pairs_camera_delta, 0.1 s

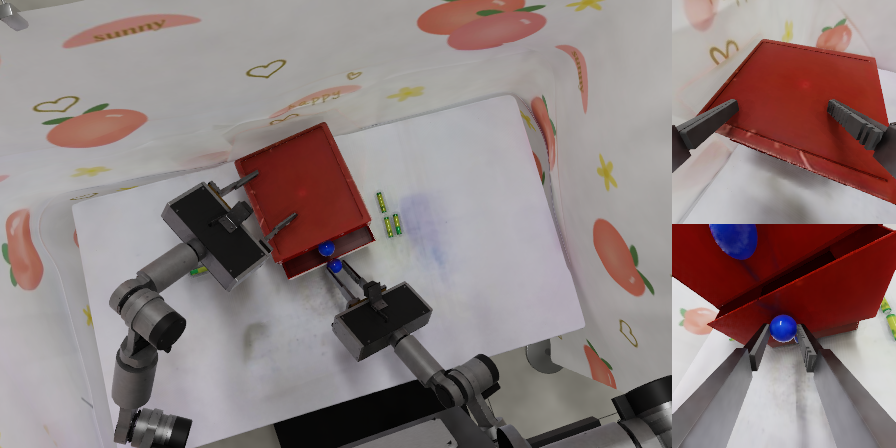R 5 87 1190, -58 -61 54, 81 -33 48, 28. L -110 -45 1085, 58 -48 66, 67 74 -6, 92. Camera 1309, 0 -8 -100

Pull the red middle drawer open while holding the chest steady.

R: position x=+6 y=+13 z=-1 rotation rx=-0.6 ry=+0.5 rz=-0.1 grip=-28 | L: position x=-1 y=+3 z=+5 rotation rx=-0.7 ry=-0.3 rz=-0.3
